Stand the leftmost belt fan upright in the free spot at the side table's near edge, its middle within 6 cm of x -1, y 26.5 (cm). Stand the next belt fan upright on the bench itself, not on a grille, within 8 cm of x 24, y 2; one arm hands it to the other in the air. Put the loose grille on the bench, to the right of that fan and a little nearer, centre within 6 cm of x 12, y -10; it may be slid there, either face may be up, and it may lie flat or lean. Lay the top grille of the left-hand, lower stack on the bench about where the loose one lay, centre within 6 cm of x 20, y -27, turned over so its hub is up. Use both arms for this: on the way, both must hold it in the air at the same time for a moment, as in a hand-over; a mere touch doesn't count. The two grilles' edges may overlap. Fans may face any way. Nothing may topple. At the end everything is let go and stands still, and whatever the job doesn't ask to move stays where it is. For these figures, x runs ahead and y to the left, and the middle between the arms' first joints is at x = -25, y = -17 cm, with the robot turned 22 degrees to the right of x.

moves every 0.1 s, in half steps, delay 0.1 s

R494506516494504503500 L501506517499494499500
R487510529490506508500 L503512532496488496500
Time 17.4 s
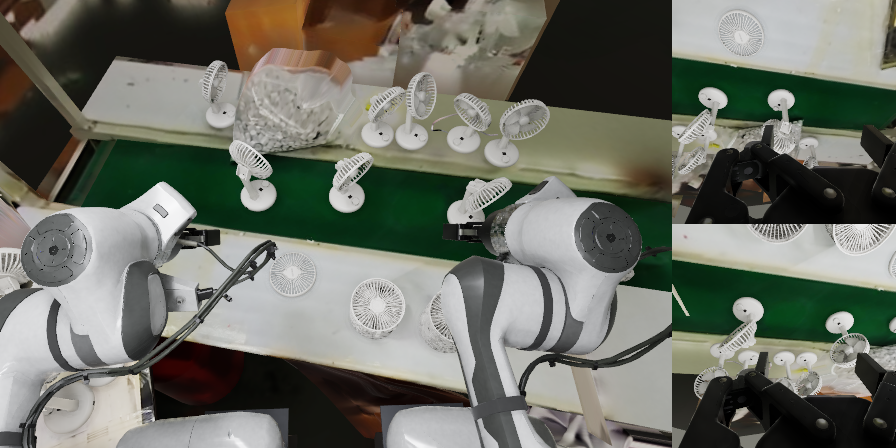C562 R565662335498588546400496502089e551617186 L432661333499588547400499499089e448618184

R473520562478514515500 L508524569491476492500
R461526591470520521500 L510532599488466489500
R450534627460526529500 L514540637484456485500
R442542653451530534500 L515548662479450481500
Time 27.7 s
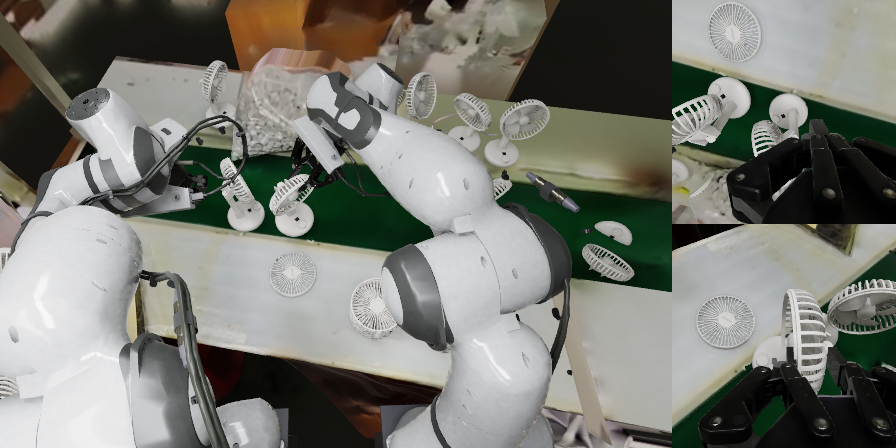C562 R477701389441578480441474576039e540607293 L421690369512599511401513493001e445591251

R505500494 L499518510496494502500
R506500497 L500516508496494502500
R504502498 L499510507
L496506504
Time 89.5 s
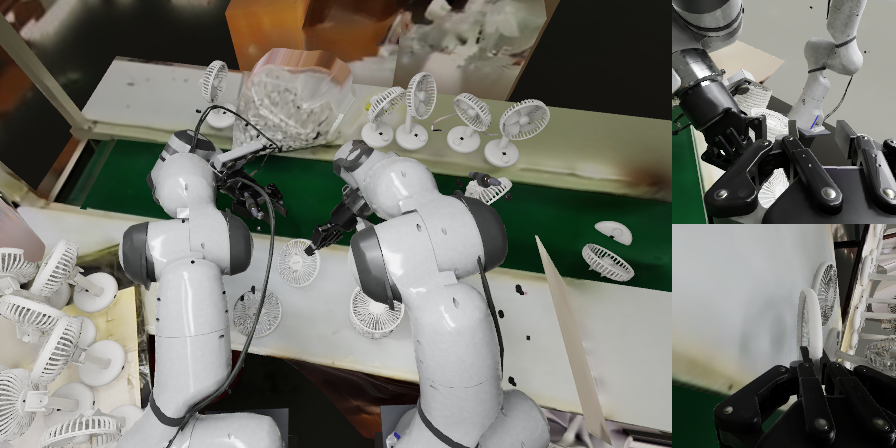C562 R482746360431554452456416469011e532624309 L467710369574495433436462433045e436655324

hold
R504508501500500497514
R507518504
R512530505500500497512
R515538508
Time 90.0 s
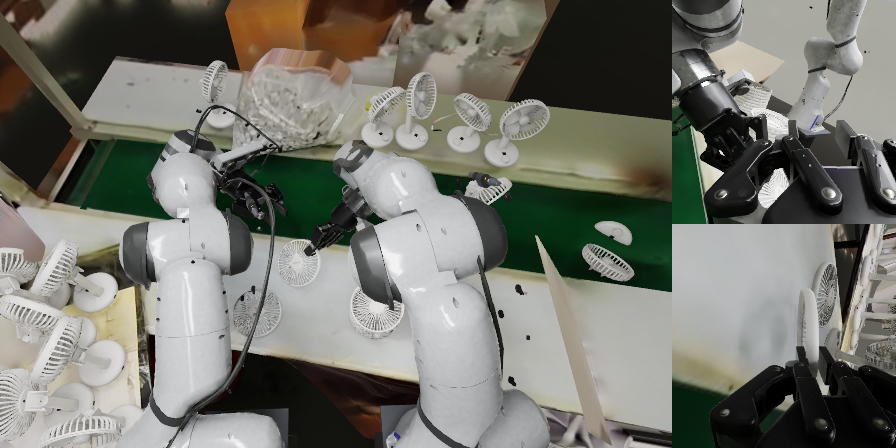C562 R482747360431554452456416469025e532625309 L467710369574495432436462433045e436655324

R519542512501500499509
R521540516501500499511
R528528523500502500510
R535516529
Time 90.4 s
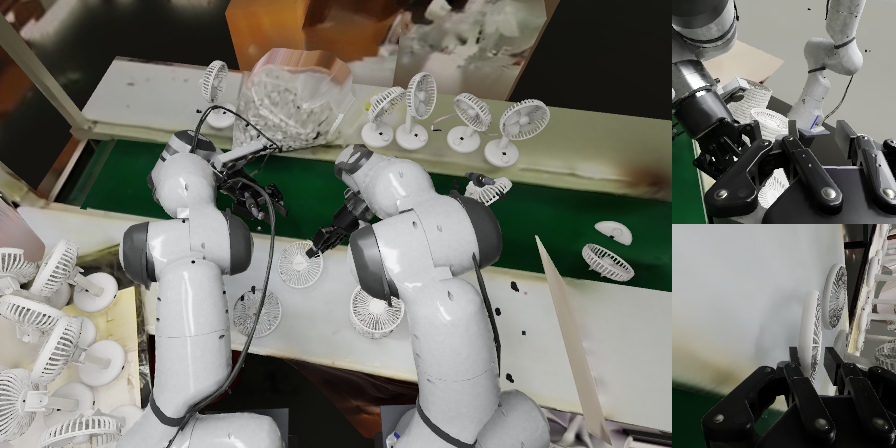C562 R484751361431554452455416469034e532627311 L467710369574495432436462433045e436655324

R540506533
R546498533
R548492530
R551488527
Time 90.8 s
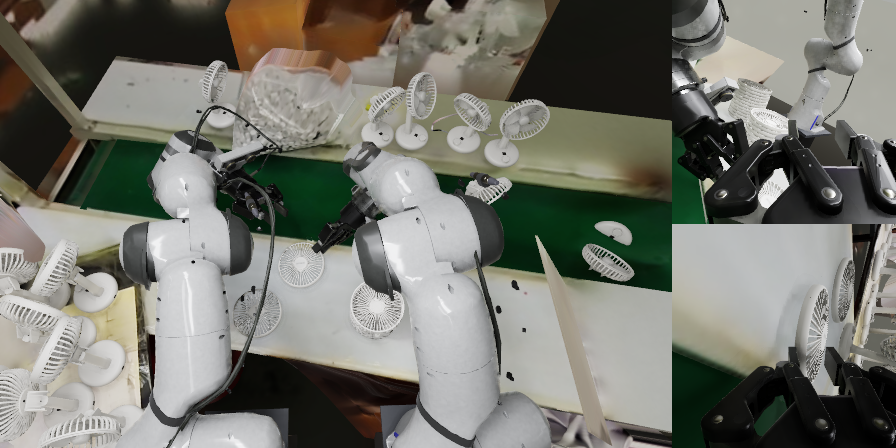C562 R489753366430555454455416470034e534630313 L467710369574495432436462433045e436655324

R561476531499494499500
R570464533499494499500
R581450541499494499500
R587442547497494497500
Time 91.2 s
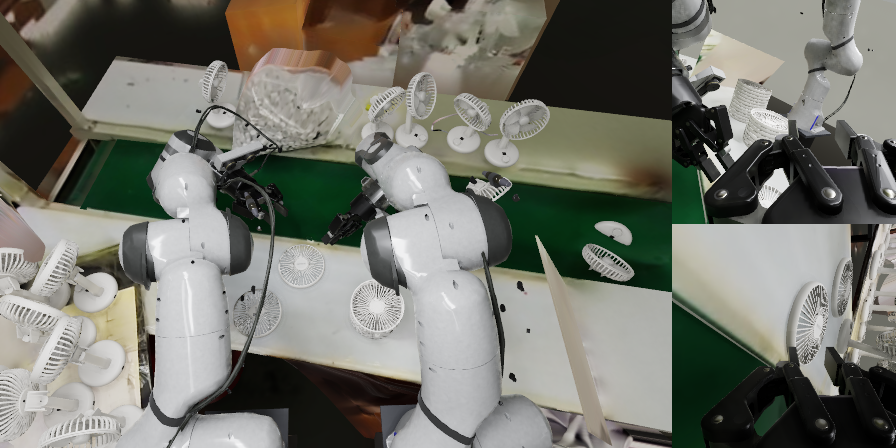C562 R496749372429554455456416469034e538630315 L467710369574495433436462433045e436655324

R577446540496494496500
R565456532496496496500
R539476517494496495500
R523490505494496495500
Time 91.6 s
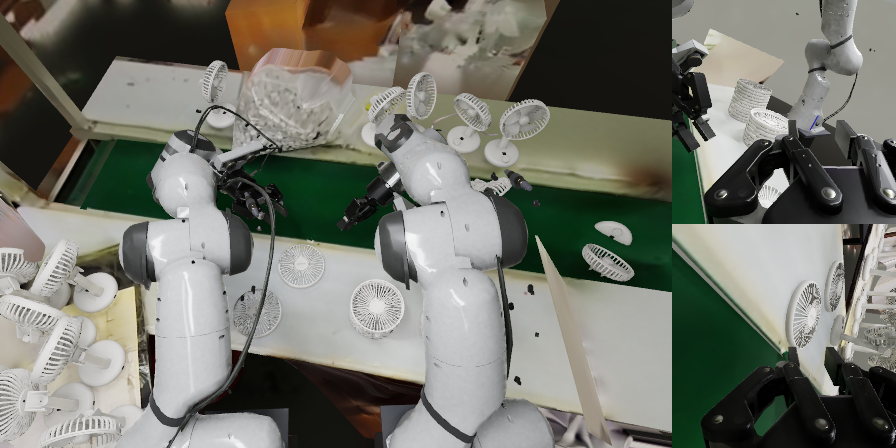C562 R506741378429554455457416467034e543630316 L467710369574495433436462433045e436655324

R513500495493496493500
R510502492493496493500
R510502492494496495500
R510500492494496495500
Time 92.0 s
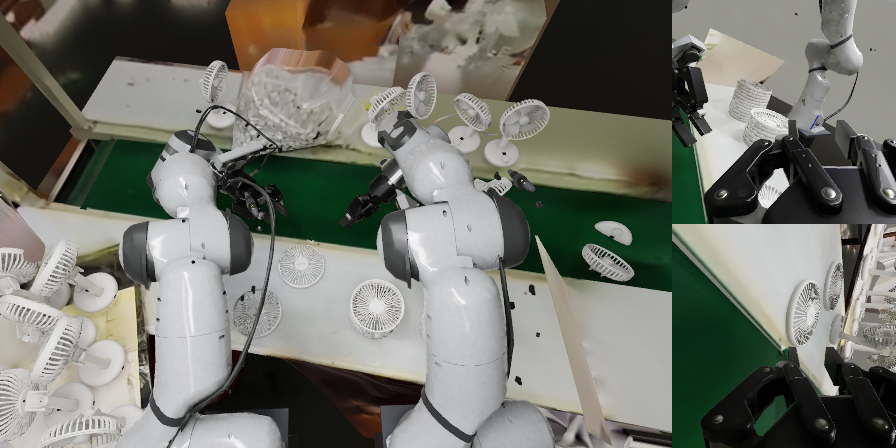C562 R507741379429554455456416468034e544631316 L467710369574495433436462433045e436655324

R507500495496496496500
R506500497
hold
hold
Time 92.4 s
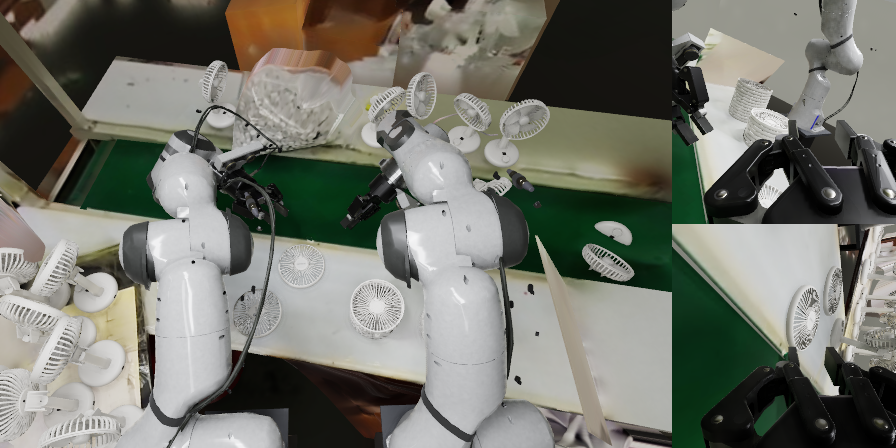C562 R508741378431554452455416469034e544631316 L467710369574495433436462433045e436655324

hold
hold
hold
hold
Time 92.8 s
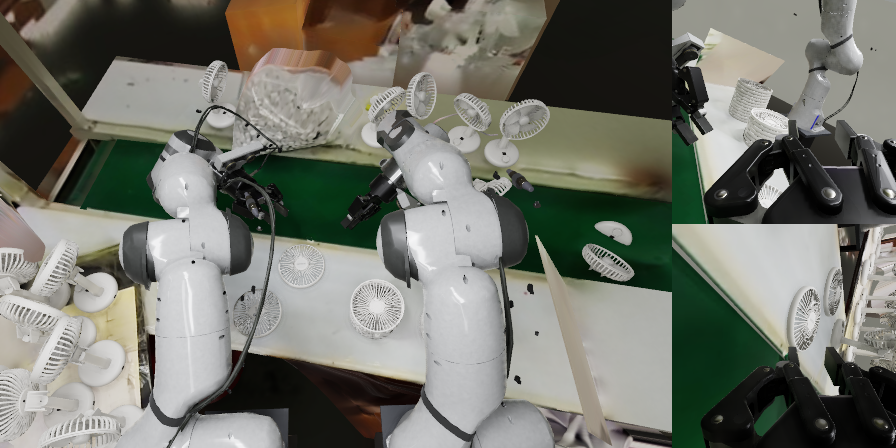C562 R508741378431554452455416469034e544632316 L467710369574495433436462433045e436655324

hold
hold
hold
hold
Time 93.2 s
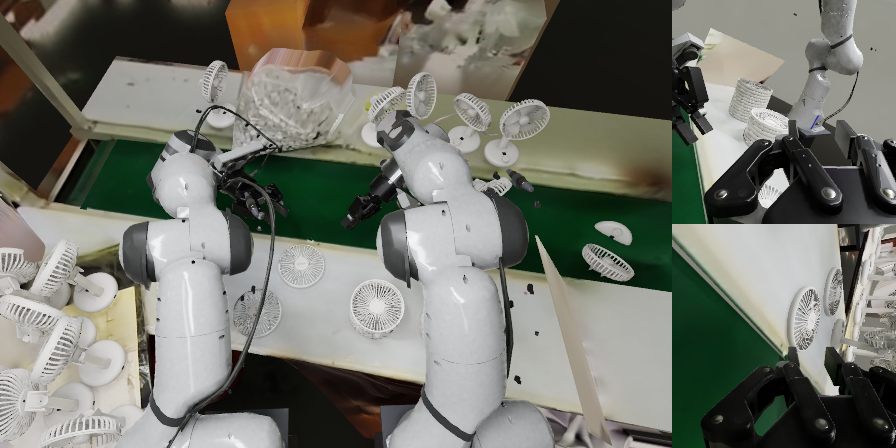C562 R508741378431554452455416469034e544632316 L467710369574495433436462433045e436655324

hold
hold
hold
hold
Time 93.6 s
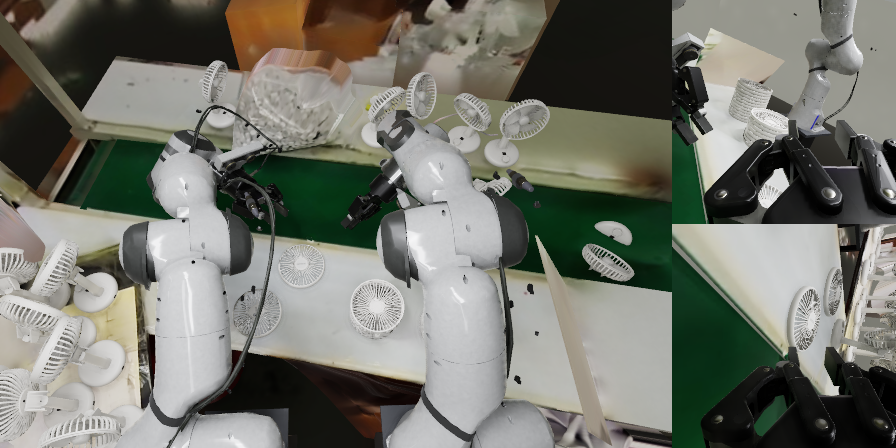C562 R508741378431554452455416469034e544632316 L467710369574495433436462433045e436655324

done
